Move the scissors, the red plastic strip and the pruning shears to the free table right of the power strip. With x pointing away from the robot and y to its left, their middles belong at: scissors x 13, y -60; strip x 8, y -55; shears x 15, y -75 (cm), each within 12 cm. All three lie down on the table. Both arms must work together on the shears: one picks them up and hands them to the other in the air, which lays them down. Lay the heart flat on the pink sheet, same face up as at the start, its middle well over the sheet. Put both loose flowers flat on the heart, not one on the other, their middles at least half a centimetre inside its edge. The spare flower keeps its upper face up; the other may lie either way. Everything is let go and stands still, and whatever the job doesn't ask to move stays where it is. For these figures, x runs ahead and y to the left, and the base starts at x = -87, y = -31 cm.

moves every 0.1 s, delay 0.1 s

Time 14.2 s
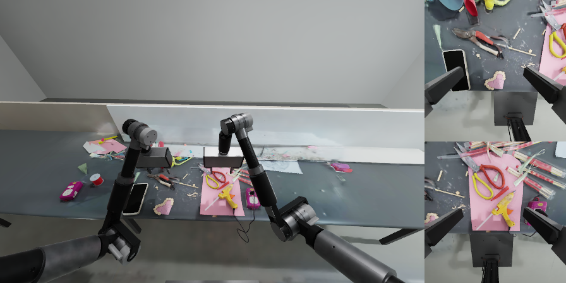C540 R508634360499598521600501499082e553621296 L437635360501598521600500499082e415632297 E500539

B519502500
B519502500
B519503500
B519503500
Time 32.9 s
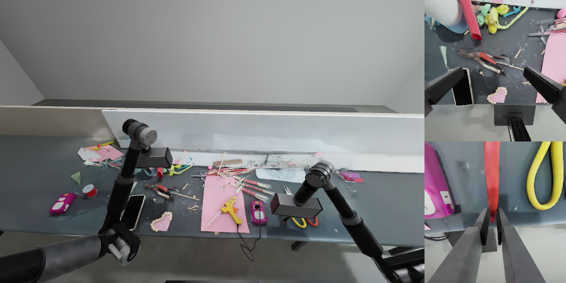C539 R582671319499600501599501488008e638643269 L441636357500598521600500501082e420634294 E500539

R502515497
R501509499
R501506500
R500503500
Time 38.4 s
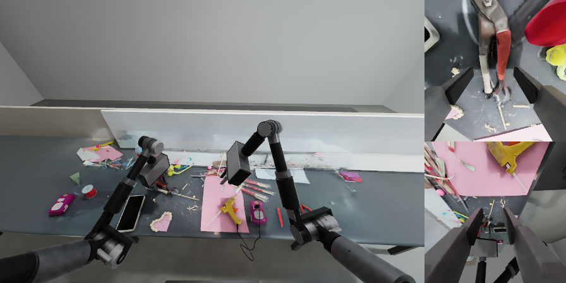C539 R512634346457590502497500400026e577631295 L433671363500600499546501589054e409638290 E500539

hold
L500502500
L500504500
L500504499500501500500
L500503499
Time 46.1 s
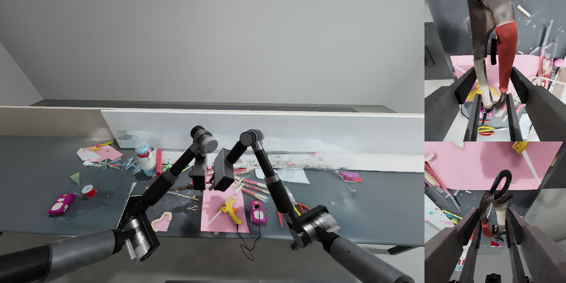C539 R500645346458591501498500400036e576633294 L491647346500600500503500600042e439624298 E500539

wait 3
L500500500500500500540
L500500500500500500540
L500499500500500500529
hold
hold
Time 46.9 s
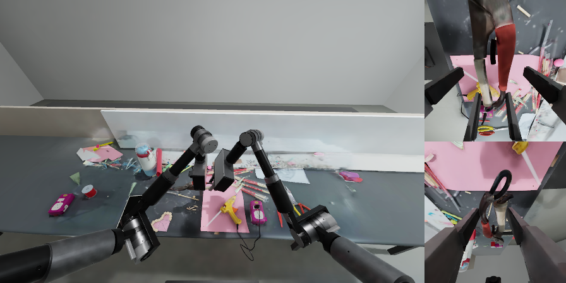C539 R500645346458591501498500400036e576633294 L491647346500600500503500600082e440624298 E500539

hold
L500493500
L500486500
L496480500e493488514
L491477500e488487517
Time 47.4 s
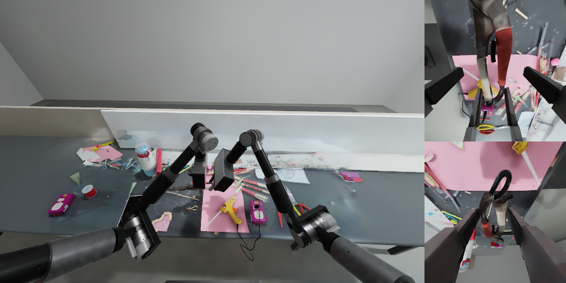C539 R500645346458591501498500400036e577633294 L491643346500600500503500600082e439623299 E500539

R506500499e512501504 L473483503
R513501500e517502504 L462490501
R530502501 L458497496500505500500
R542502500 L458500492500510500500
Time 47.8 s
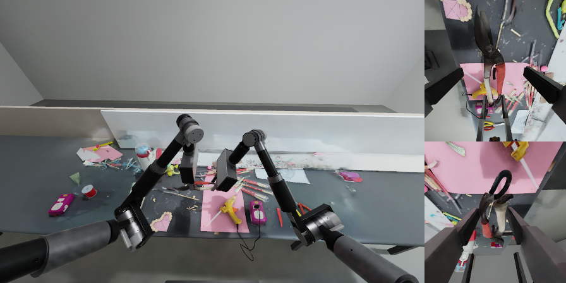C539 R504645346458591501498500400036e582633294 L479636346500600501505499600082e431621303 E500539

R554504499500503500490 L468502491500520501500e460504507
R562504497500505500490 L478504491500529500500e458499510
R563505494500508500490 L481504490500531500500
R564505493500510500490 L481505488500531501500
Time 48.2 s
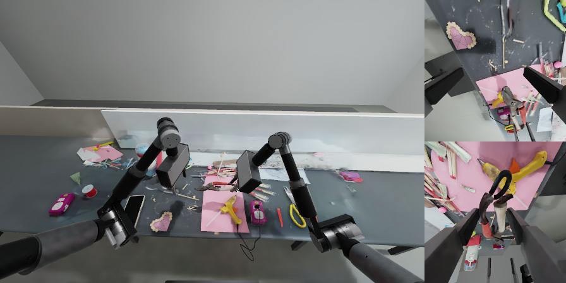C539 R531646345458591504491500400036e598639289 L466637341500600500544500590082e414624305 E500539

R563506491500511500490e529515474 L483505487500531501500
R564505491500511499490e528514473 L483507487500532500500
R561505490500511500490 L484508487500532500500
R562505492500511500490 L484508486500531501500
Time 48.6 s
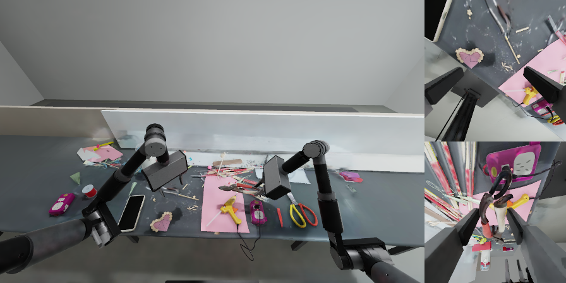C539 R558648341459591511475501403036e612645278 L459640335500600500582500558082e401624305 E500539

R564505491500511500490 L485508486500531500500
R563505491500511500490 L487509487500531500500
R564506490499511499490 L488510487500531501500e481503494
R563505490500511499490 L490510487500532501500e484505493
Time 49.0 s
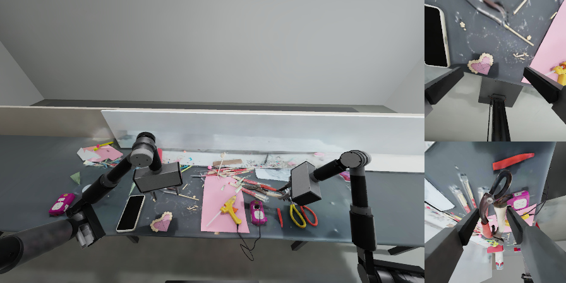C539 R585650337461591517460500408036e627647267 L454643329500600500599500512082e389622305 E500539

R565505490500511500490e525501470 L492511486500532500500
R564505490499511500490e521492464 L491511486500531500500
R562505490499511500490 L491511488501531500500
R563503488499510500490 L485509489502531502500e452434510
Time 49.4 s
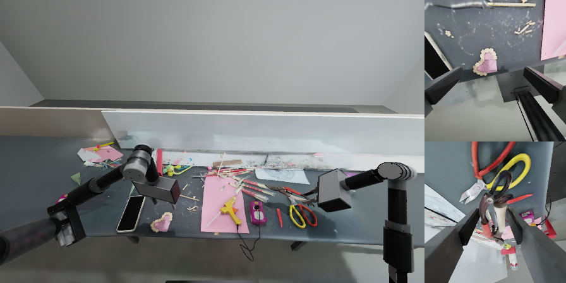C539 R608652335464590523447501415036e636646255 L453650323502600499595498469082e378618305 E500539

R563504487499510500490 L485510490502531503500
R562503488500511500490 L495511488500531499500
R559511488499511500490 L495518487500525499500
R558517490499512500490 L493525487500518500500
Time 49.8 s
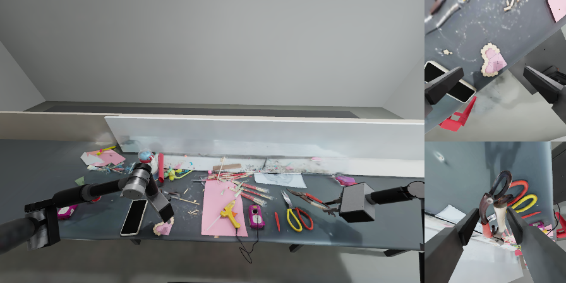C539 R634666331468590529434501425036e642647238 L448665321500600501570500428082e365616303 E500539

R545527491499508500490e499495482 L496529489499508500500
R535536493e497500488 L498533495e504529472
R523535496 L499524496e508528473
R514530497 L501515495
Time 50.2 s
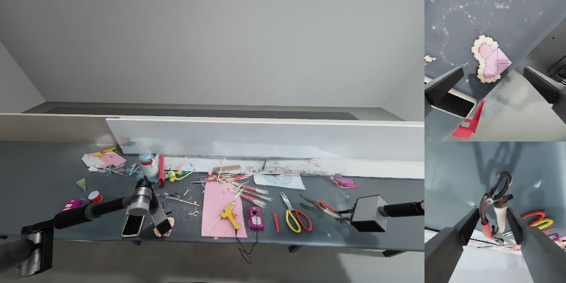C539 R651681329472591531427501432036e639644231 L443680321500600500560500420082e362626295 E500539

R506520499 L501507498
R502513499 Le511516485
R501506500 Le511516486
hold
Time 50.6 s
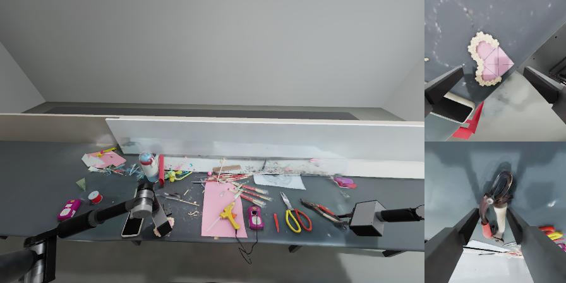C539 R653687329472591531427500432036e639645229 L443682321500600501560501420082e364631291 E500539

hold
hold
hold
hold
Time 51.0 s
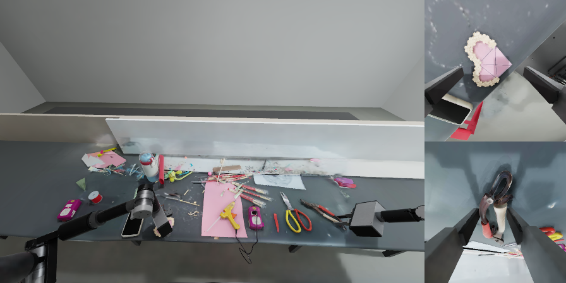C539 R653688329472591531427500432036e639645229 L444682321500600500560500420082e365633289 E500539

R500501500
R500503500
R500504500
R500504500
R500504499
R500504499
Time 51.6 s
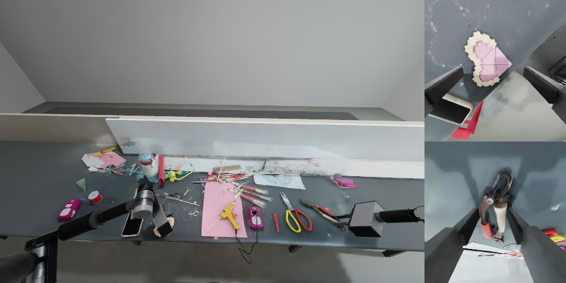C539 R653689330472590532427501432036e638645229 L444682321500600500560500420082e365633289 E500539

R499504500
R500500500
R500500500
hold
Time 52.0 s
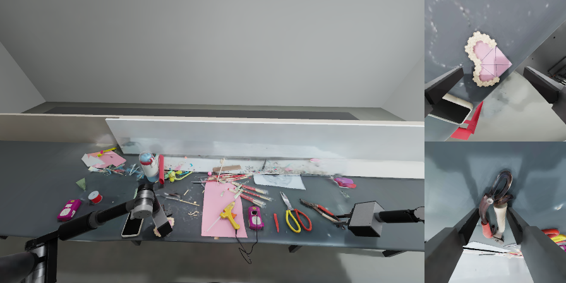C539 R654689330471590533427501432036e638645229 L444682321500600500560500420082e365633289 E500539

R500499499
R500498499
hold
R500500500500500500525 L499504500
R500500500500500500525 L498508499
R500493499500500500516 L498511498e509517479
R500487500 L497514499e513522473
R501474500 L501512497
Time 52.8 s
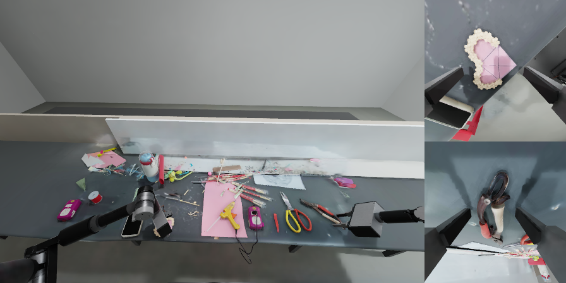C539 R653688330471590532427500432060e638645229 L443685321500600501560501420082e366636285 E500539

R502462499 L501509498
R505456498 L500504499e512511485
R506453497 Le515514483
R506460497 L502500498
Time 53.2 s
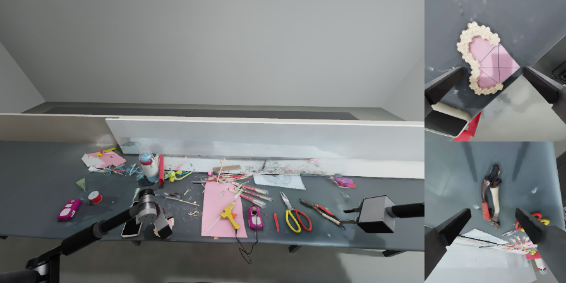C539 R654670328471591531427500432060e643642232 L442689321500600501560501420082e370641278 E500539

R506469498
R504479499 Le509506491
R503486500 Le512508489
R501494500
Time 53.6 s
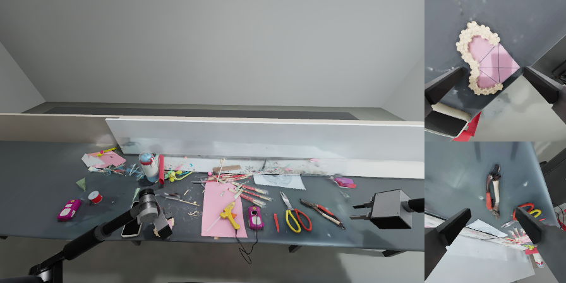C539 R655661327471591531427500432060e647640235 L442689321500600501560501420082e372644276 E500539

R500498501
hold
hold
L500501500
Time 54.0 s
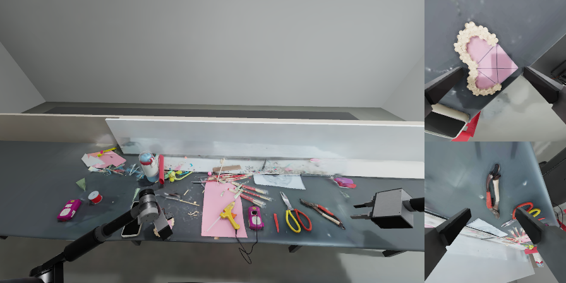C539 R656660327471591531427500432060e648640235 L443689321500600500560500420082e373644275 E500539

L500503500
L500504500
L500503500e510506490
L499502500e512508488
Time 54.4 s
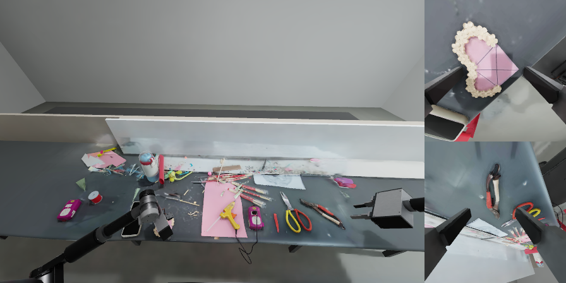C539 R656660327471590531427500432060e648640235 L443690321500600501560500420082e374645274 E500539

L501503499
L500503499
L499503500
L500500500
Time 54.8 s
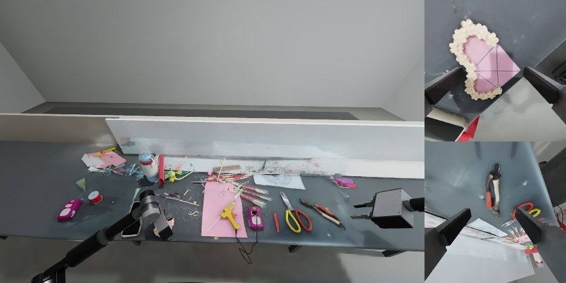C539 R656660327471590531427500432060e648640235 L443691321501600501560500420082e376647271 E500539

L500500500
L500500500
L500498500
L499498499
L499498499
hold
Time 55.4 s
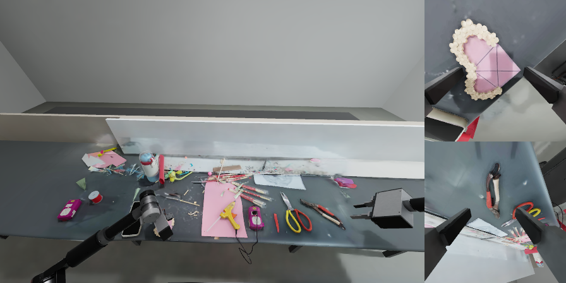C539 R656660327471590531427500432060e648640235 L443691321500600501560500420082e376647271 E500539

hold
L500499500500500500495
L500499500500500500495
L500500500500500500492
L500499500500500500492
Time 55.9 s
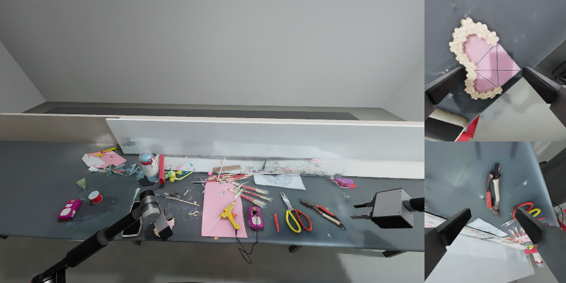C539 R656660327471590531427500432060e648640235 L443691321500600501560500420077e376647271 E500539

L500499500500500500492
L500500500500500500492
L500499500500500500492
L500499500500500500495
